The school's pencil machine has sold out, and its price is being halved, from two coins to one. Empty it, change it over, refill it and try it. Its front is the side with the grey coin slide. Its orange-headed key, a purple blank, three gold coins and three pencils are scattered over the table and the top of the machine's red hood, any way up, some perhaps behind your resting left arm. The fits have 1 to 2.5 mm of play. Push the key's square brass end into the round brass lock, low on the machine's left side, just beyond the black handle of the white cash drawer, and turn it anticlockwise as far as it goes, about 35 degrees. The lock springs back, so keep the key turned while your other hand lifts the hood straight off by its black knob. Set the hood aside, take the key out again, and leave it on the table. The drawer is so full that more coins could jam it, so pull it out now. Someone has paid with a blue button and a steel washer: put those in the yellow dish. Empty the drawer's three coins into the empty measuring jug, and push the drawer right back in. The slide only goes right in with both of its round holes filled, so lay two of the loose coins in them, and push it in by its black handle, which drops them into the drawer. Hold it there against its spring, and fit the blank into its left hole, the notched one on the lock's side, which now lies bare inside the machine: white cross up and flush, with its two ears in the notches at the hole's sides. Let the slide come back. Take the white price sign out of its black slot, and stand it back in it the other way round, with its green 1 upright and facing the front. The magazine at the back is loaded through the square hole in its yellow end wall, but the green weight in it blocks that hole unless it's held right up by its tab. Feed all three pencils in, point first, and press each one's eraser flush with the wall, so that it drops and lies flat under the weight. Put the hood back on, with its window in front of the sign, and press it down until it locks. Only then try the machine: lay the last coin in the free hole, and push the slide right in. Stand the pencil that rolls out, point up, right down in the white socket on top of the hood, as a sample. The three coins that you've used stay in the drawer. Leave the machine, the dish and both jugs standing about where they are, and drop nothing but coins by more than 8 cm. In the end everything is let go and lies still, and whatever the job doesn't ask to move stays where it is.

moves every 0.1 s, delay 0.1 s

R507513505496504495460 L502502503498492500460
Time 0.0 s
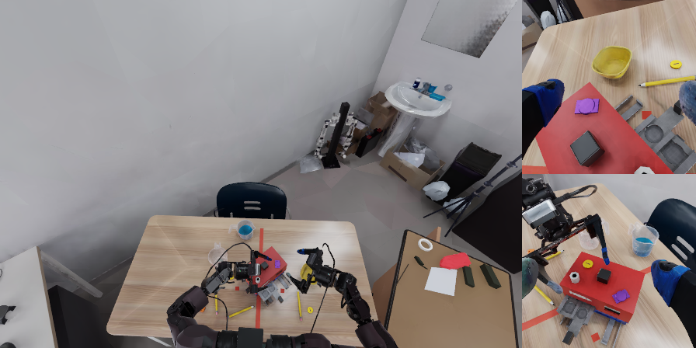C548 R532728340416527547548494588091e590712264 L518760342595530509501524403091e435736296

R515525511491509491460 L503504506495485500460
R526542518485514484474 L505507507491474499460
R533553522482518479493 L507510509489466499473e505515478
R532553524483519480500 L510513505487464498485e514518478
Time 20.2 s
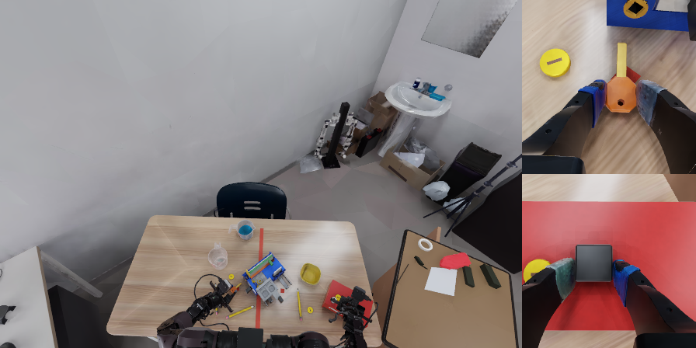C548 R601792323531576557589498454028e577729246 L475808342562557554567496426024e428739281

L498500501
hold
hold
hold
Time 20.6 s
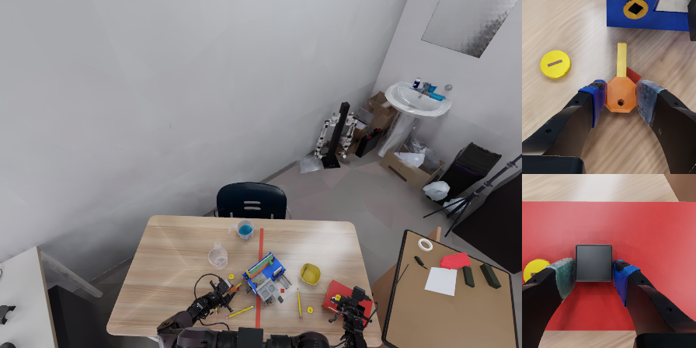C548 R601792323531576557589498454028e576729246 L475808342562557553567497426024e428739281

R500500500500500501523 L499500500500500500515
R500500500500500501523 L499500500500500500515
R500500500500500500520 L499500500500500500513
R503499500
R502499500
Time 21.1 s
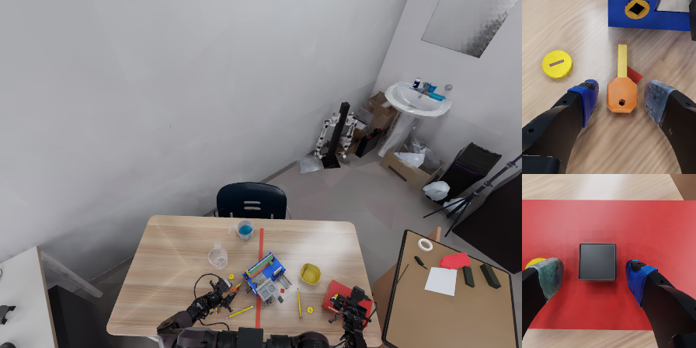C548 R600792324529576558589500455050e576729246 L475808342562557554567497426037e428738281

R502499500
R502499500
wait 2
R498487496 L500490500
R495474492500499500500 L499480499
R473471505501484500500 L510475489507501492500
R453476518501471499500 L518478478514502485500
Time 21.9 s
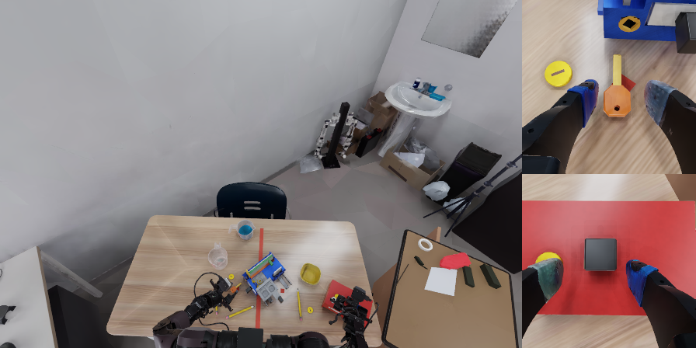C548 R598787323528576559591500458050e578726244 L476803342564554554566497425037e426737280

R439481525501463500481 L524487470514503484500
R436483526500461500481 L525492471512503485500
R436484526500461499488 L523499487507502490500
R438483527501461499500 L520506501502501496500
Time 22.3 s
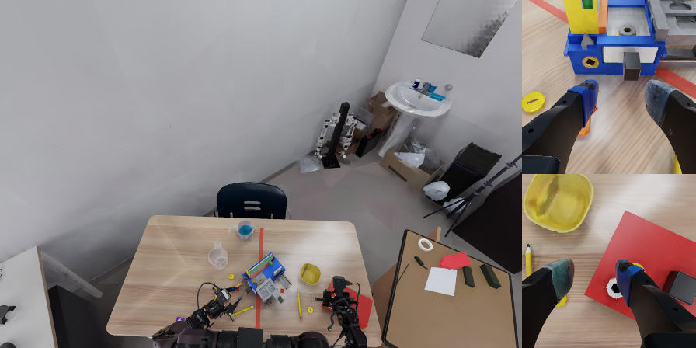C548 R576779331497576565600500505032e583722249 L483796333575529560563498422037e426739276

R434487520502460500500 L512504506
R433490515502460500500 L507499504
R432498504501460500500 L503499501
R431502498502461501500 L502500500
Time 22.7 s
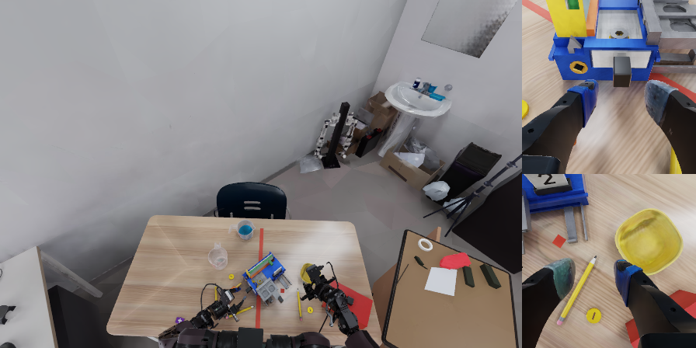C548 R550775338462575554582500558031e584724261 L486797334576527560562498422037e430741276

R433506492501464501500 L502500500
R436506491501466501500 L502500500
R451504493501474501500 L502499500
R465502495501482501500e493502523
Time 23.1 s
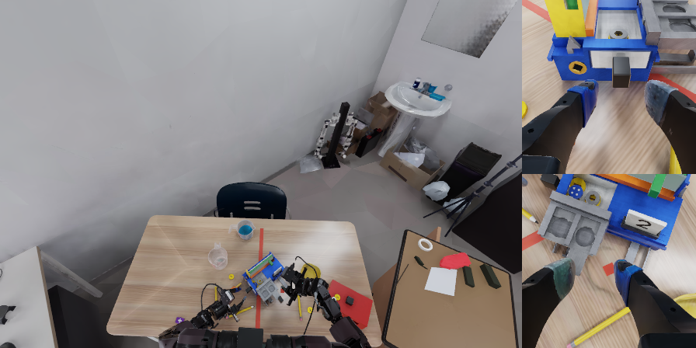C548 R526778335440574530545499589031e579732271 L486797334576527560562498422037e430741276

R484502498501491500500e500496515
R496501500500497499500
R503501501
hold
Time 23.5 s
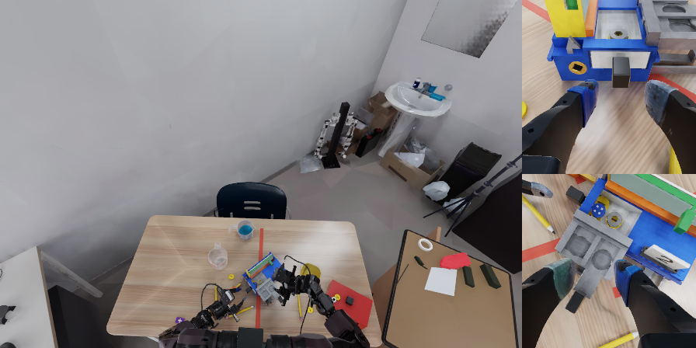C548 R519778335436573523534499594031e577732276 L487797334576527560562498422037e430741276

hold
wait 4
L505504504
L511507509
L515508511500500499500
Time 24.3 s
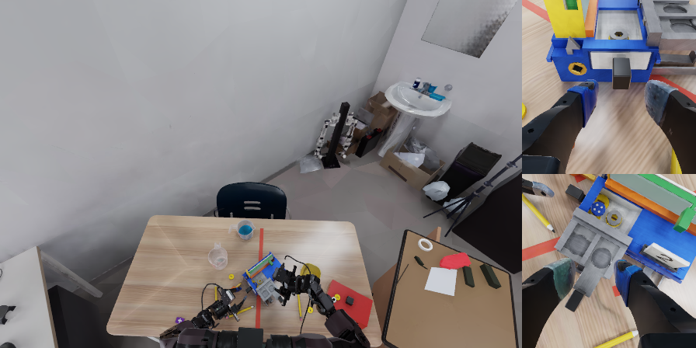C548 R519778334437574523534499594031e577732276 L487798335575527560563498422037e431742277

L516507512
L511504507501500499463
L506500503501500499463
L502500500500500500477
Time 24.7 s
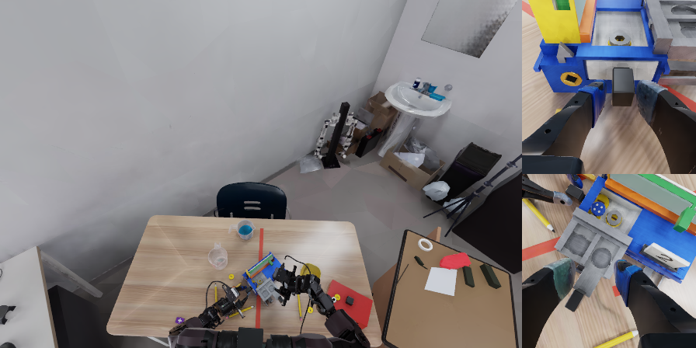C548 R519778334437574523534499594031e577732276 L492800338576526560563498422020e437744280

L500500500500500500486
L500500500500500500486
L499501500500500500486
hold
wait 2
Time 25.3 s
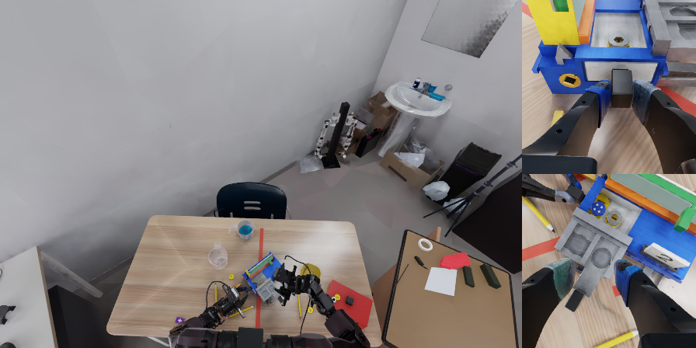C548 R519778334437574523534499594031e577732276 L492800338576525560563498422016e437744280

hold
L493501494
L486501487
L481501483
L480501481
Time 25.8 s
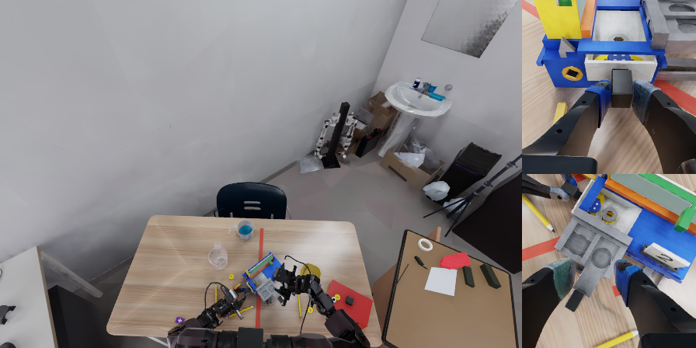C548 R519778334437574523534499594031e577732276 L489800336576525560563498422016e435744279

L480501482
L480501482
L481501483
L482502483499500501490
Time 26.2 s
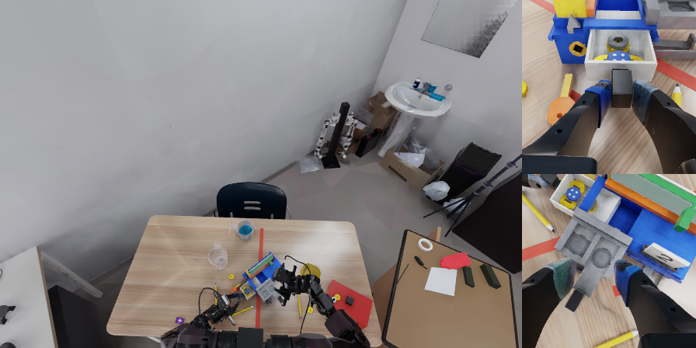C548 R519778334437574523534499594031e577732276 L482800330576525560563498422016e431742275

L489502489
L494501494
L498501497
L499501498
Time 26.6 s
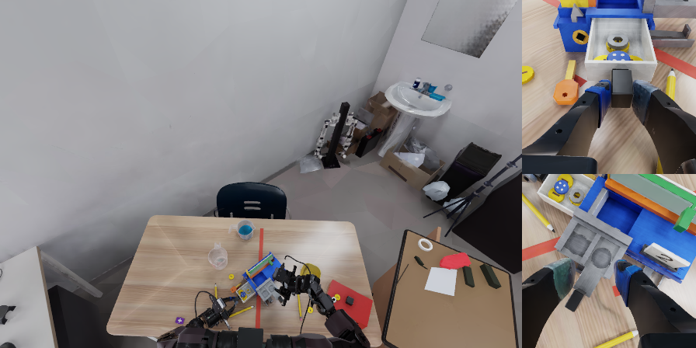C548 R519778334437574523534499594031e577732276 L479800327576525560563498422016e429741274

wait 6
R490502492500496497500 L492500494
R481503484500492494500 L485499489499501500490
R464504473500486490500 L480499484
R454506466500482487500e482508522 L479499482
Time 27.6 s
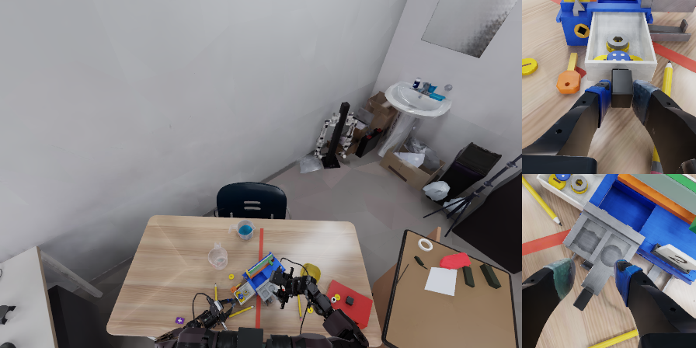C548 R516780330442580518527498596031e575733278 L475800324576526560562498422016e427740273

R446506461499480486500e473511528 L489494479500510500490
R448507460499479484500 L500487480501518499490
R449505463499480486500 L507485485502521499490
R451503465499481488500 L511483491502521498490
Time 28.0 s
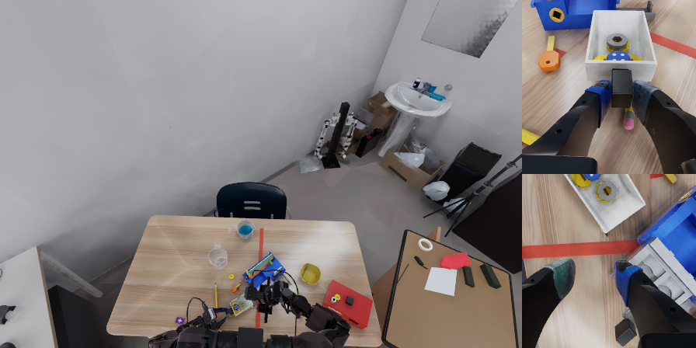C548 R499784316459591502502499600031e565738287 L472799314584528545548497413016e423736272

R467508478500488493500 L515485493502522498490
R480513487500493498500 L517485495503522497490
R495511496 L516487498503518497490
R497504497 L513489499502515498490e504502507
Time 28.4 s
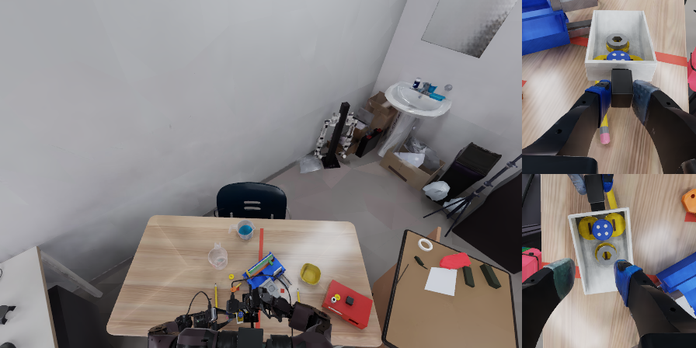C548 R488788309469595496487500599031e553741291 L476796308594528518520497402016e422734277

R496499498 L509492502501508498490e503503502
R497499498 L506493506502501497490
R497499498 L504495503501500497490
R497499498 L503495503
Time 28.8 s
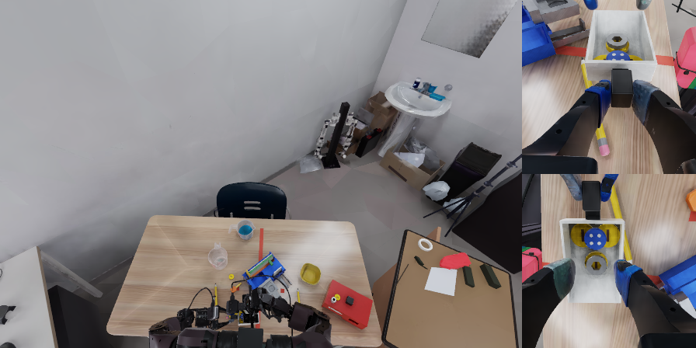C548 R488788308469595496487500599031e553742291 L478795307596528508509497400016e423734278

R498499499 L503496503
L503496503
L502497502
L501498502
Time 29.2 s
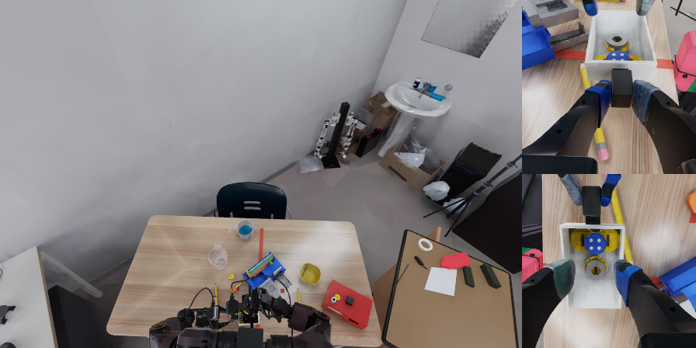C548 R488788308469595496487500599031e553742291 L479794307596527508509497400016e423735278

L501498502
hold
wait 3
R499509499
R498517497
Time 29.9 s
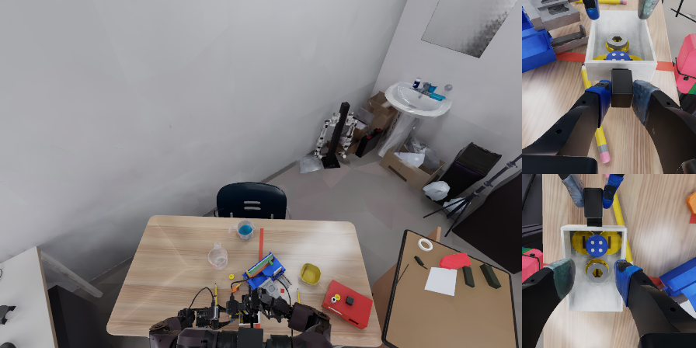C548 R487789308468595496486499599031e553742291 L479794307596526508509498400016e423735279

R499520496
R498516497
R497514499
R497513499
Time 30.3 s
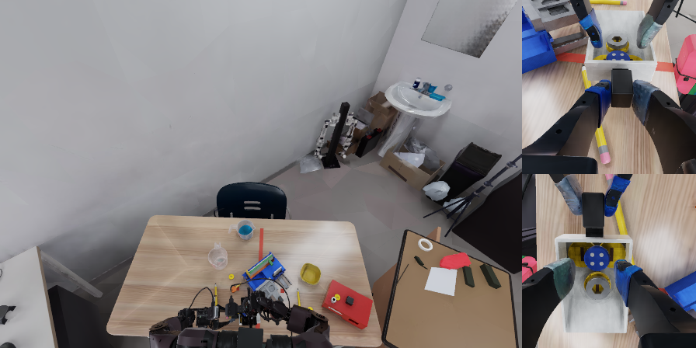C548 R486795308468595496486499599031e552743289 L479793307596526508509498400016e423735279

R499509499499501499470
R501504499499501499470
R502502500500501499480
R502502500500501499480
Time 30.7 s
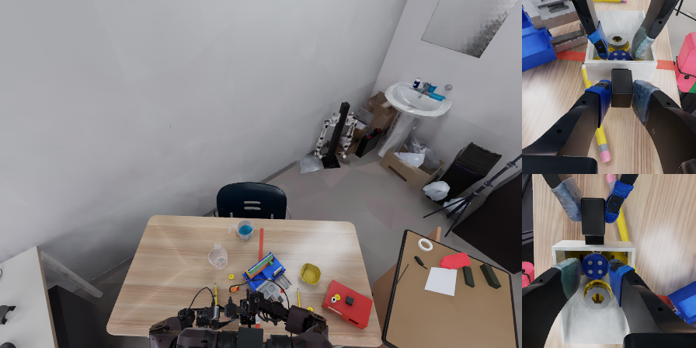C548 R485797307468595496486500599021e550743289 L479794307596527508509498400016e423735279

R502502500500500499480
R500500500
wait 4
R503486503500501500490
R505471505500502500490
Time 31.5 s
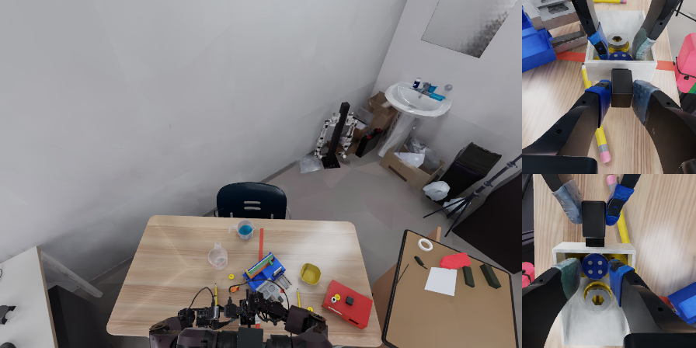C548 R485796307468595495486500599021e551743289 L479793307596526508509498400016e423735279

R526469519496511501490 L499502500
R547477533493520501490 L499504499
R566487545494527498490 L499504499
R566490545495529499490 L499503499
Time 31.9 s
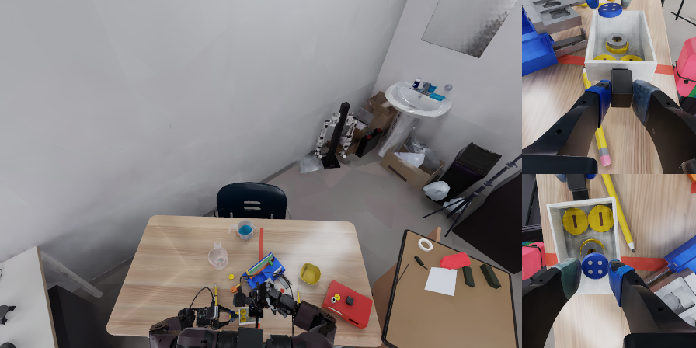C548 R497787313467594492502509600021e559740290 L479793307597525508509497400016e423735279

R565498543497531500490
R567507542499533500490
R568512540501534500490
R568514539503534500490
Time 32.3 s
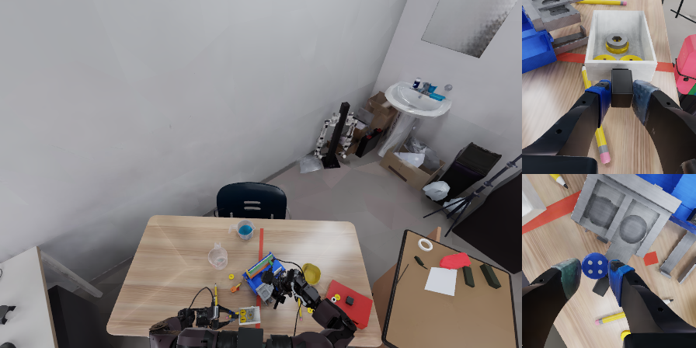C548 R521788328466594502542513590021e571734286 L479793307596525508509497400016e423735279

R568514540506534499490
R568515539508534498490
R567514539510534498490
R565512539511534498490
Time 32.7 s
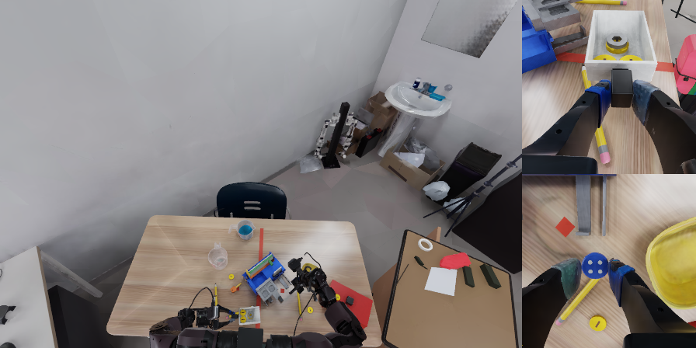C548 R546794343472593525578506562021e575732282 L479793307596526508509497400016e423735279

R550516531509527499490
R534521524507519499490
R511524516504509500490
R501523511502503501490
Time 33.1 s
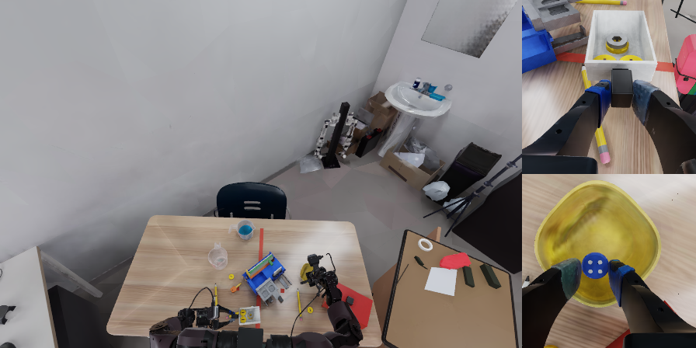C548 R565802354487590542594498534021e573733283 L479793307596526508509497400016e423735279

R497514506
R498504503
R499498504
R499498503
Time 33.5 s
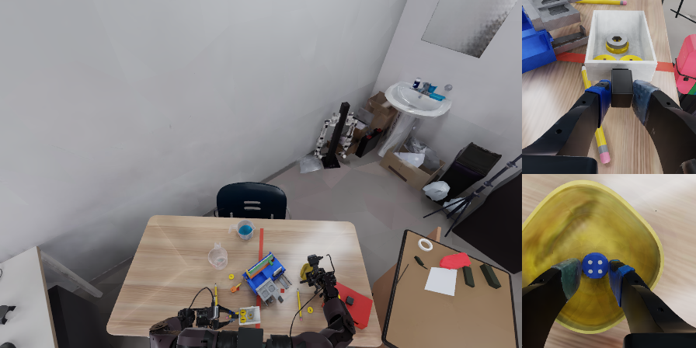C548 R565807355487589543595499532021e569735287 L479793307596526508509497400016e423735279

R499498502
R499498502
R499498502
hold
R500499501500500500514
R500499501500500500509
R500499501500500500507
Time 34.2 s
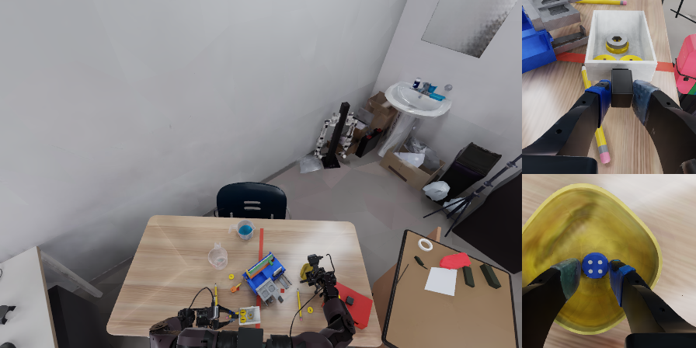C548 R565807356487589543595498532026e569735287 L479793307596526508509497400016e423735279

hold
hold
hold
R501487496
R503473492
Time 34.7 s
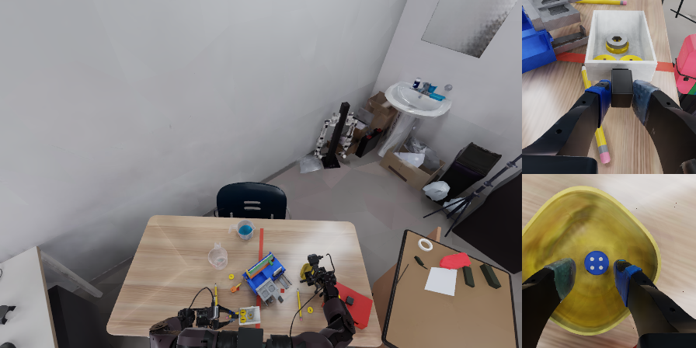C548 R564806356486589543594499533030e570734286 L479793307596526508509497400016e423735279

R486470481498490499500
R468476469495479499500
R447481463495470500500
R441484460495467500500
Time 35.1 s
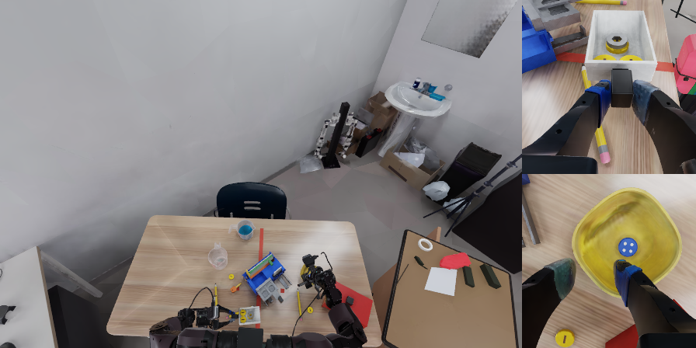C548 R555795348479591537587500550030e576732281 L479793307596526508509497400016e423735279

R440486459495466499500
R440486459496466498500
R440486459497466498500
R438485461498466499500
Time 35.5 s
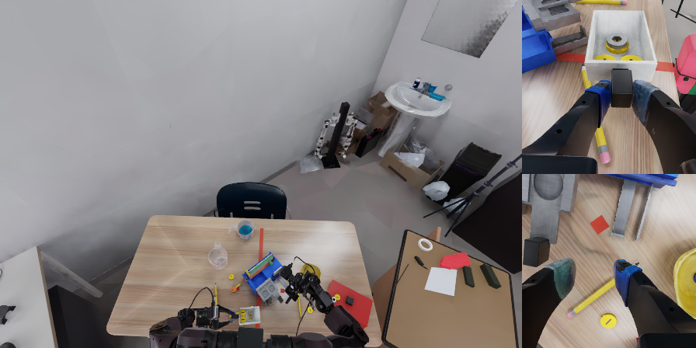C548 R533790332468593517555503583030e576732280 L479793307596526508509497400016e423735279

R438488461500466498500
R437491460501466498500
R438495460502468499500
R441498463503470500500
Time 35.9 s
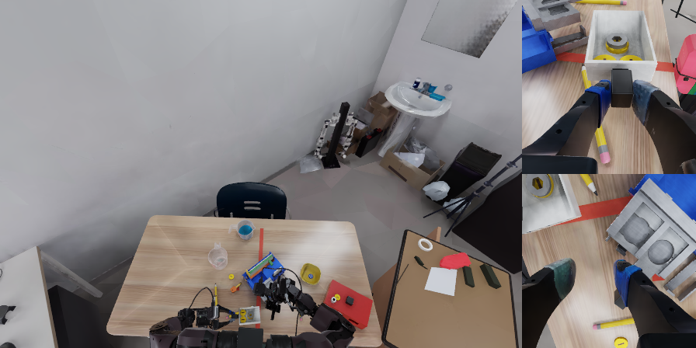C548 R509786318468595501512503599030e568736285 L479793307596526508509497400016e423735279

R460506473502480500500
R475512482501488501500
R493511492500496499500e495500504
R499506494e500498504
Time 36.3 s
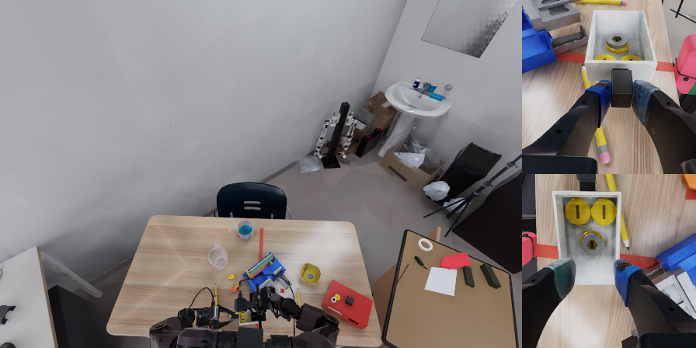C548 R495788309468595497487499599030e559740289 L479793307596526508509497400016e423735279

hold
hold
hold
hold
R501508500
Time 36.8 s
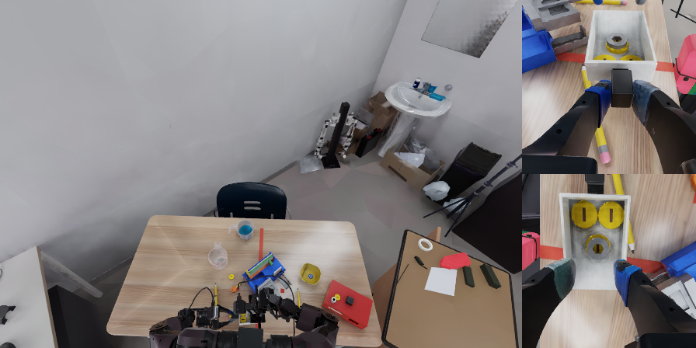C548 R494788309468595496486499599030e559740289 L479793307596526508509497400016e423735279

R502515500499502500500
R502517500
R499515497
R497513497
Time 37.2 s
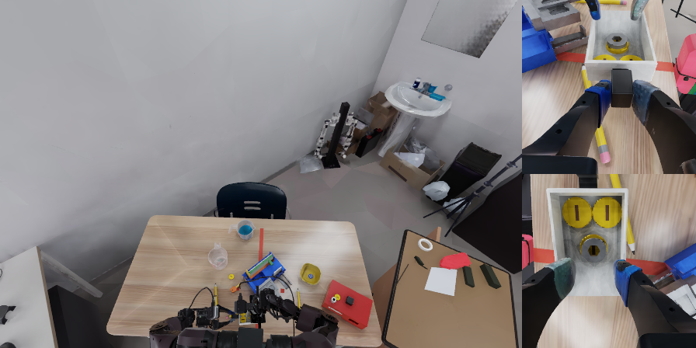C548 R495793309468595496488500599030e559740289 L479794307596526508509497400016e423735279

R496512498
R498508499500500500470
R499503499500500500470
R500501498500500500479
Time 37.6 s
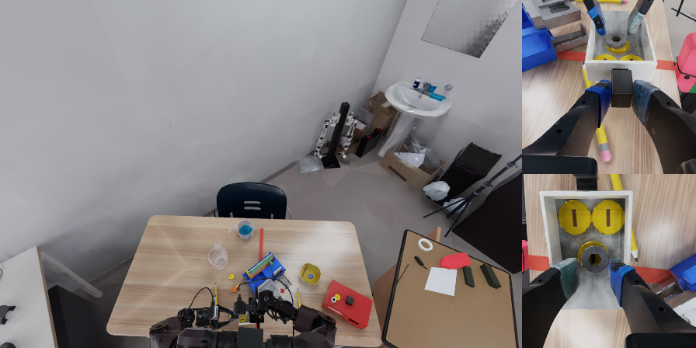C548 R494797309468595496489500599022e558741288 L479794307596526508509498400016e423735279

R500501499500499499479
R500501499500499500479
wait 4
R502486501500501499490
R504472503
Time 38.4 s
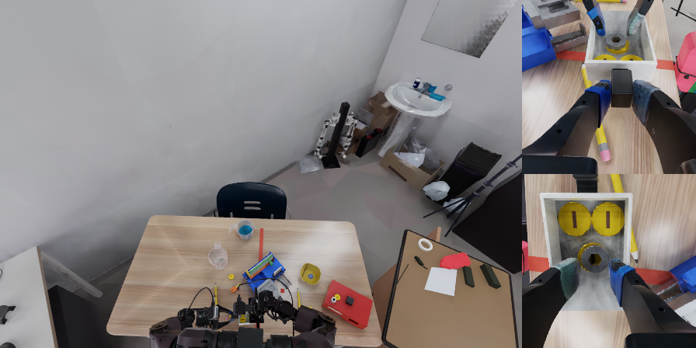C548 R494796308468595496488500599022e558741288 L479794307596526508509498400016e423735279

R520470517497511501490
R541476533494520501490
R559486543494527499490
R560488545495530500490
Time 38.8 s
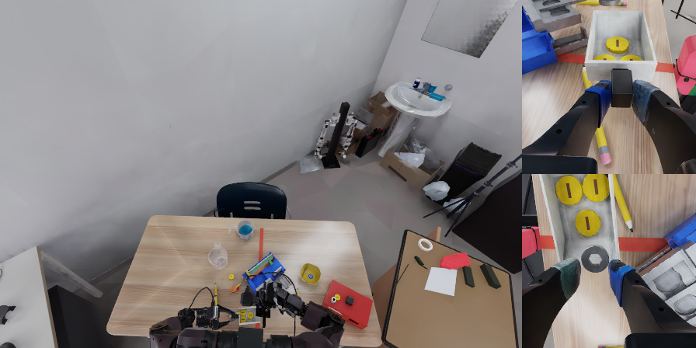C548 R503787314467594493503509600022e564737288 L479793307596525508509498400016e422734278

R561499543497533500490 L493492509499492502490
R561506543500534500490 L487483519498485504490
R562512540502534500490 L480471526497479504490
R562514539503534500490 L477468528496476506490
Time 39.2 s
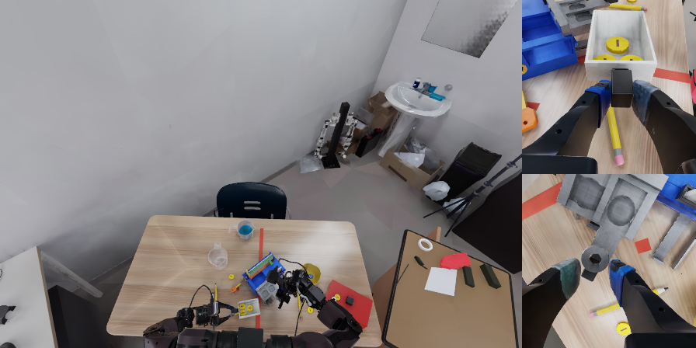C548 R526788329466594505544512589022e574731285 L478789314594528522524497403016e419730276

R562515539505534500490 L476465528496475506490
R561514540507535499490 L476466527496476506490
R560513539510534498490 L472472525496476506490
R558512539511533498490 L470477523496476505490
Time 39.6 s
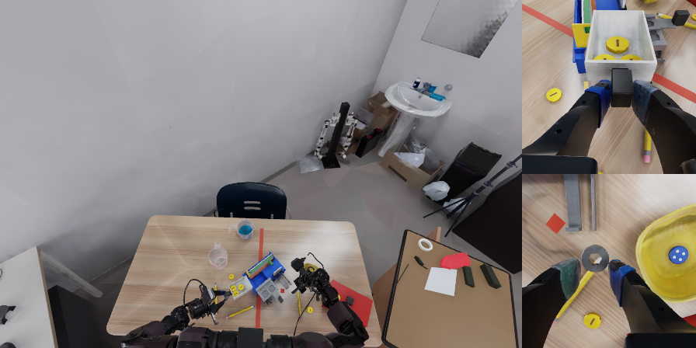C548 R549794344473593527580506560022e577730282 L470776327578536552557495418016e410718270

R542517529508525499490 L464486519495476506490
R525522521505516500490 L460491517496476506490
R506523515503507501490 L454499515496476506490
R500522511501503500490 L451504513496476506490
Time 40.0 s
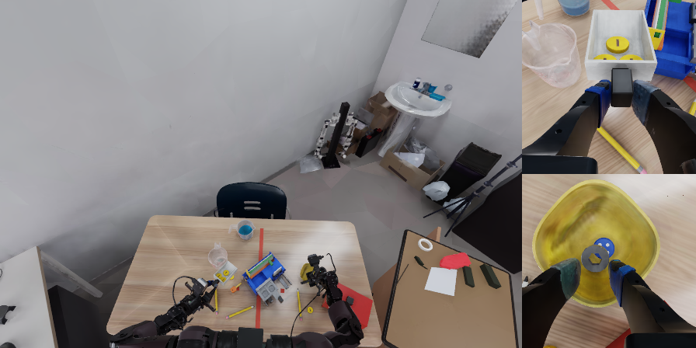C548 R565802353486590542594499534022e573733284 L455770337552543573582496444016e407709269

R496513506 L459505509497480505490
R497503504 L469504506498486504490
R499497504 L487497509492493505490
R500497503 L498490514487498506490
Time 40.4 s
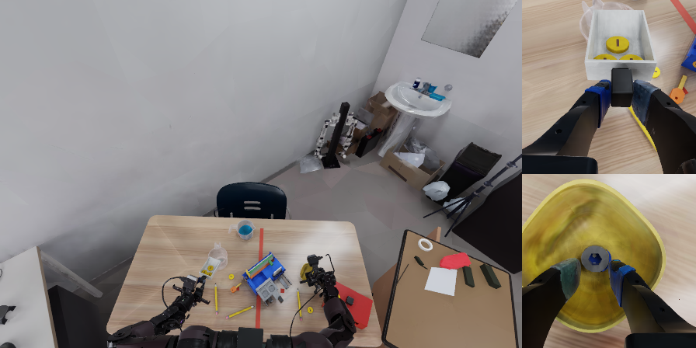C548 R565807355487590542595499532022e570734287 L441773341530552580594498466016e407706269

R500498503 L507479521485501506490
R499498503 L507476524484501506490
R500498503 L505475523485501506490
L503476523486501507490
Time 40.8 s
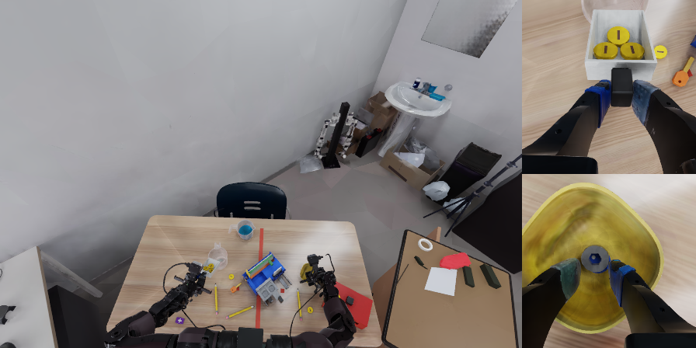C548 R565807355487590542595498532022e570734287 L442771345522574563594499467016e407705271

L506479520486501506490
L507479520487501505490
L506481520490500504490
L506483519492500503490
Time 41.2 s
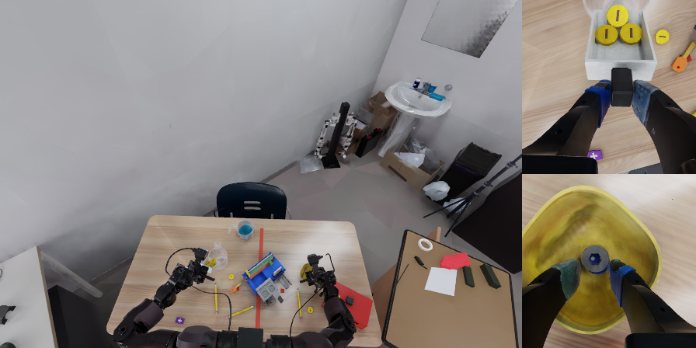C548 R565806356487590543595498532022e570734288 L443766350515589542594500467016e409712278

L505487516491500503490
L505489514490501503490
L505489515491501504490
L506490516491501504490
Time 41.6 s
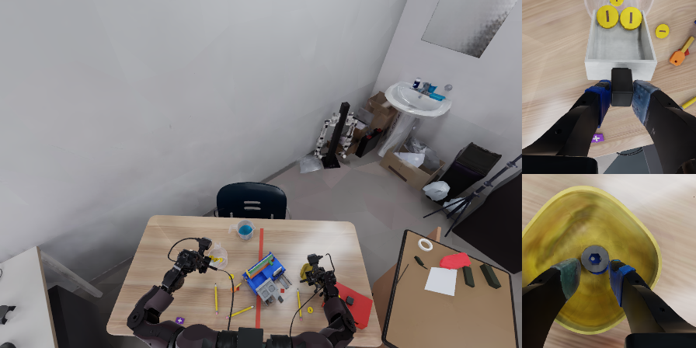C548 R565806356487590543595498532022e570734288 L444763354510596528594500467016e414717289

L506491515491501503490
L505492514491500503490
L503494509495500502490e507489517
L503496505e500490507
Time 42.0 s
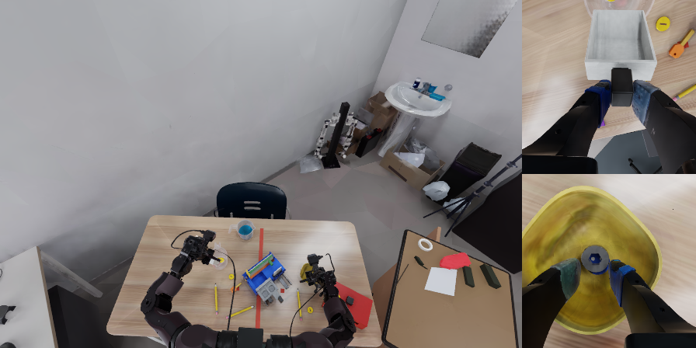C548 R565806356487590543595498532022e570734288 L446761358505599514594500467016e420717299

L499496502
L496496502
L497498501
L497499501
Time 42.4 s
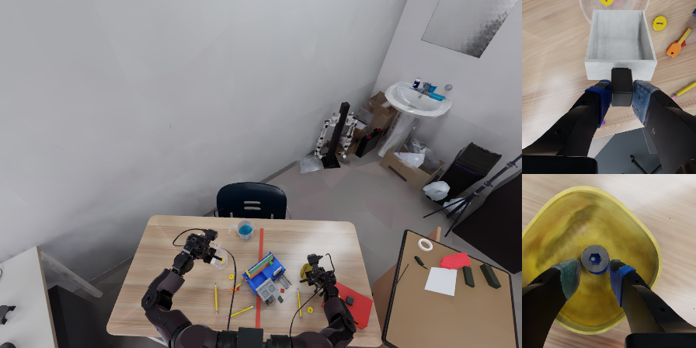C548 R565806356487590543595498532022e570734288 L447761358505599513594500465016e420715301

L498499501
hold
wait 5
R500500500500500500514 L496494488
R500500500500500500508 L493489476
